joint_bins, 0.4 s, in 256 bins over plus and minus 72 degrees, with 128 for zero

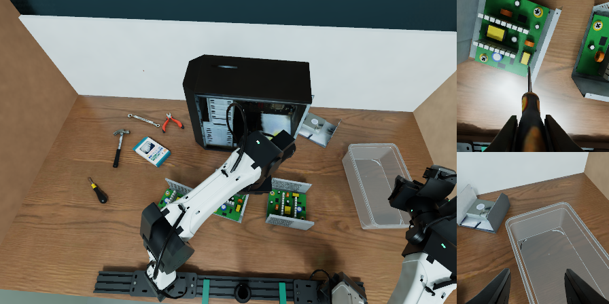R joints -41 55 52 -28 -23 -11, 274 -408 286, 85 -23 -47, -28 -96 -5, 39. L joints -47 109 112 -92 -6 -49, 257 10 223, 9 7 -99, 6 -100 -6, 19. Camera 6 48 870, 50 3 -87, 6 -100 0

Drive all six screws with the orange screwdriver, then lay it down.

128 128 128 128 128 128 109 136 114 101 136 124 77 0
